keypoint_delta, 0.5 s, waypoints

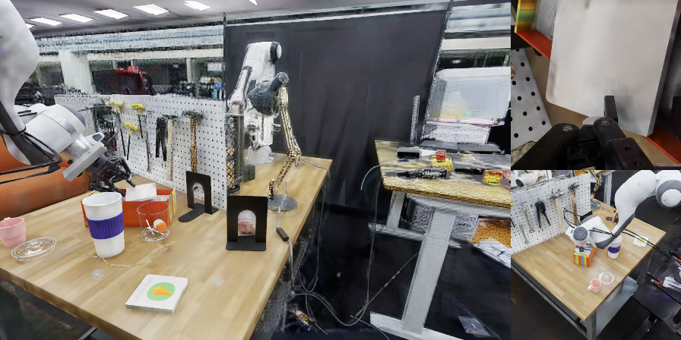R -438 337 819, 58 77 26, -70 63 -33, 43. Camera 438, 1 30 95, 100 -3 0

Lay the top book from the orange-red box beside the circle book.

R512506507501500495507496502
